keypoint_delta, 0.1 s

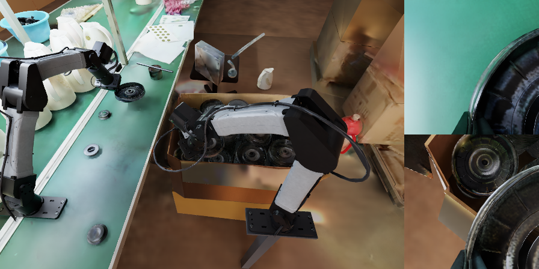R -37 598 448, -21 90 37, 82 -5 57, 4. L -406 597 801, 5 90 43, 99 1 -14, 4. Camera 672, 0 76 65, 100 0 0

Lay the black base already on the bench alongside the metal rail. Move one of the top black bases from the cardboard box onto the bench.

R462488491492496500483497497 L484478496500496508509497507
